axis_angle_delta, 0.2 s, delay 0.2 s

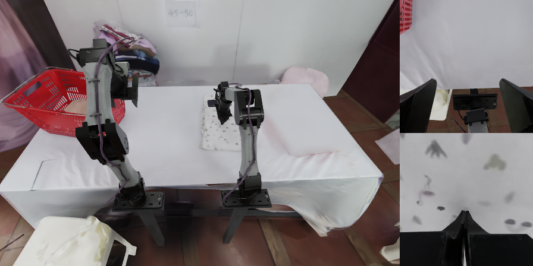R 459 -174 24, 33 5 -94, 16 -99 0, 0. L 275 271 314, 48 -2 -87, -1 -100 1, 87. Camera -338 -4 799, 68 -4 -74, -3 -100 2

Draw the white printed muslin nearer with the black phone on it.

right position: -6.9 0.0 -2.9; rotation: -0.07 1.00 -0.01 3.7
left position: 0.0 0.0 0.0
